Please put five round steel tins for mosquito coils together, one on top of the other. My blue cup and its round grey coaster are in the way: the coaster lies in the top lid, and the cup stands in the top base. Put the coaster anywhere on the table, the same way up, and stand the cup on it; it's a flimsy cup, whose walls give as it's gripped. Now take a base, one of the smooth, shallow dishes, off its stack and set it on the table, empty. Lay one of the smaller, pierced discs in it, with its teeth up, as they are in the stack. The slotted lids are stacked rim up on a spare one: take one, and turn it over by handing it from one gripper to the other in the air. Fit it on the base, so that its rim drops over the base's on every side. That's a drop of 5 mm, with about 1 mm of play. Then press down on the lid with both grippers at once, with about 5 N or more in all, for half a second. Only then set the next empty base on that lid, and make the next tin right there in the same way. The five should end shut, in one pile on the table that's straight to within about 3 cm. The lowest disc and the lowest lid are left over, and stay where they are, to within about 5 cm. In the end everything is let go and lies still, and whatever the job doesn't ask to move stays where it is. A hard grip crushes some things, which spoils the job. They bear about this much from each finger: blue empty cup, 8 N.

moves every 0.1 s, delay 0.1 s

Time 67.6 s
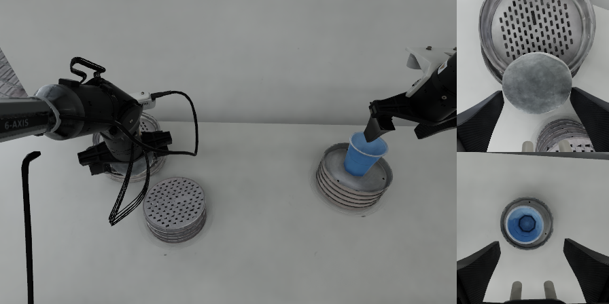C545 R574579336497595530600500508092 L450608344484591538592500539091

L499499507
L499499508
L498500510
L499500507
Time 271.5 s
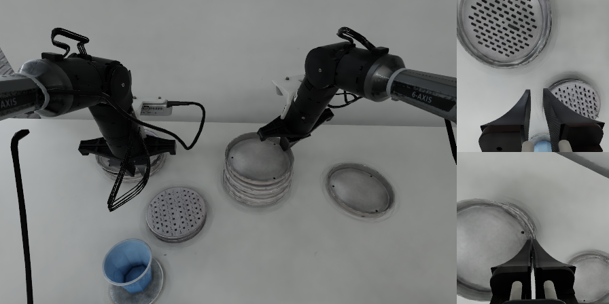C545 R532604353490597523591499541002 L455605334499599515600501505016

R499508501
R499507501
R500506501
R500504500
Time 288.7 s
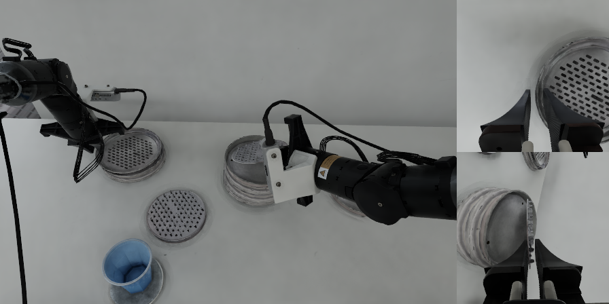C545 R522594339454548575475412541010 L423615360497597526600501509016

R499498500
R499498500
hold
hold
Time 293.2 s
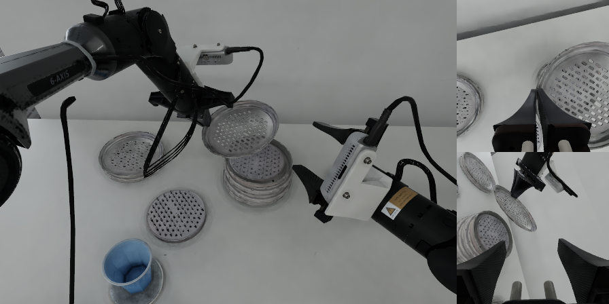C545 R532574323448514584539416538075 L493587354537588531590474466001

R499505498482503528500 L538484496502507493500
R499505499477504535500 L525488497502505495500
R499506499470505545500 L513491498501502496500
R500507499463506555500 L507493499501501497500
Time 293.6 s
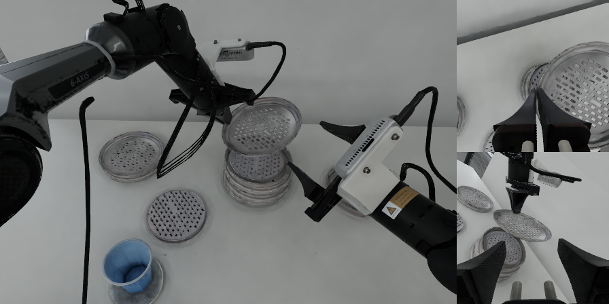C545 R532574323448513584566444550075 L499585353541586530588472461001

R500506499461506559500 L506493500
R499506499461506560500 L506493500
R499505498461506560500 L506493500
R499505499461506560500 L505494500
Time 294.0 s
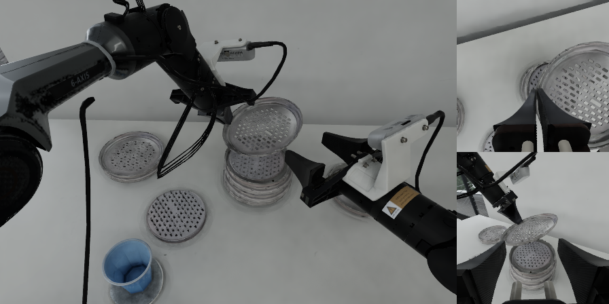C545 R532574323447514584584520550075 L500585352542586530588471462001

R499505499461506560500 L504494501
R500505499461507559500 L502496501
R500505499461507559500 L501497500
R495507507474505539500
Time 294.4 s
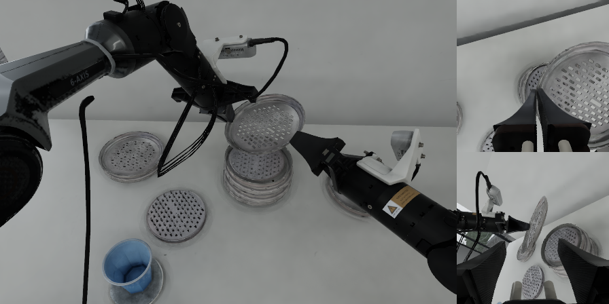C545 R532573323448513584551584519075 L501584353543585531587470461001

R491509512485502520500
R488509516495500505500
R490507512
R490506509
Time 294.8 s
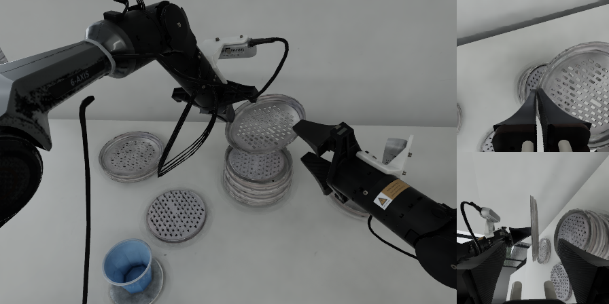C545 R530575327448514585535593506075 L501584353543585531587470461001

R491505508
R491505509
R492505508
R492505508
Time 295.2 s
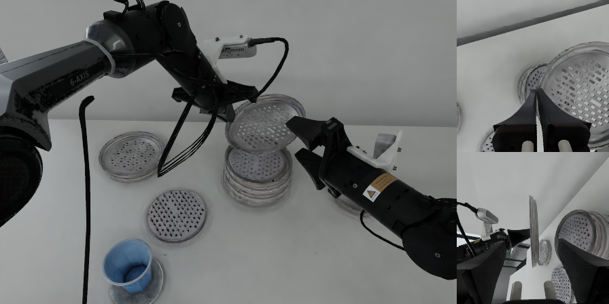C545 R528575330448514585535593506075 L501584353543585531587470461001

R492505507
R492504507
R493503504
R495503502
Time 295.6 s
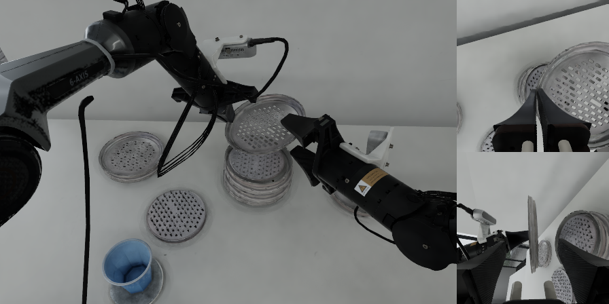C545 R527576332448514585535593506075 L501584353543585530587470461001

R496503500
R497503500
R496503500
R496503500
R497502500
R498501500
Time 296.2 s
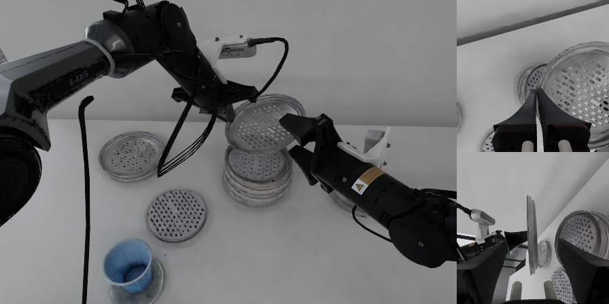C545 R527577333449515584535593505075 L501584353543585531587470461001

hold
hold
hold
hold
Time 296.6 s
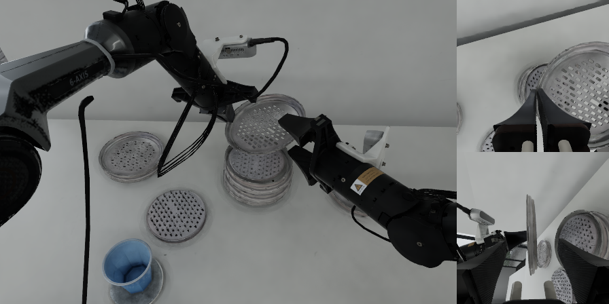C545 R526577333448515584536593506075 L501584353543585531587470461001

hold
hold
R497501500
R495502500
R493503501
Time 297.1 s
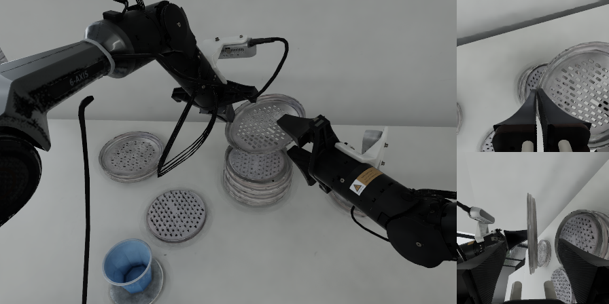C545 R524577332447515583537593507075 L501584353543585531587470461001

R496502502
R500501502
R502500502
R502500501
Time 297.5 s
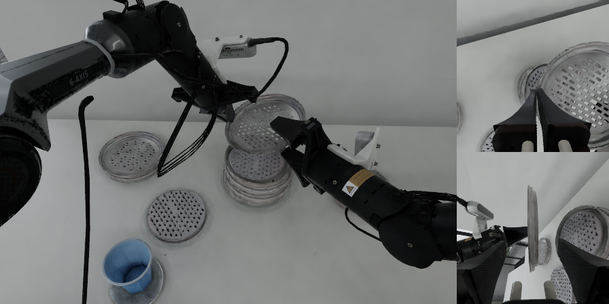C545 R523578332447515583537593507075 L501584353543585531587470461001

R502500501
R503500501
R502500501
hold
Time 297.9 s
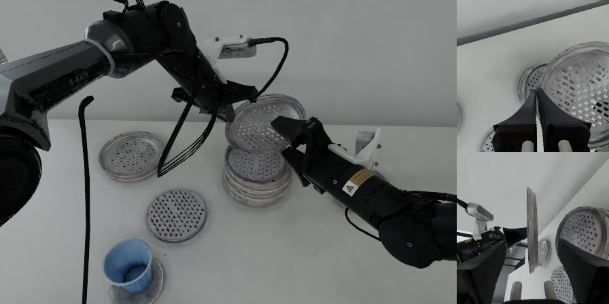C545 R524578333448515584536593506075 L501584353543585531587470461001

hold
hold
R500500500500500500460
R500500500500500500460
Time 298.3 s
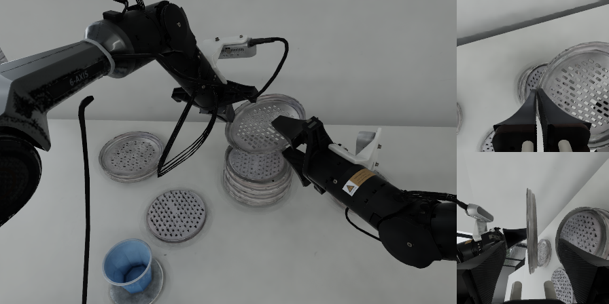C545 R524578333448515584536593506062 L501584353543585531587470461001

R500500500500500500460
R500500500500500500460
R500500500500500500470
R500500500500500500488
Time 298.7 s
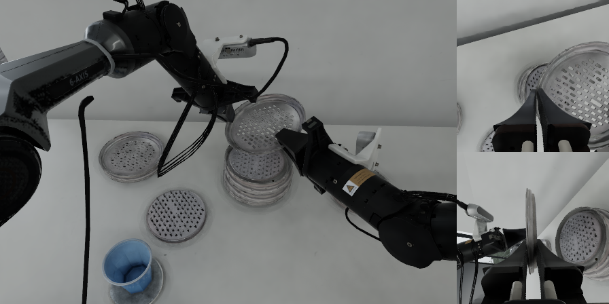C545 R524578333448515584536593506012 L501584353543585531587470461001

R500500500500499500489
R500500500500499500489
hold
hold
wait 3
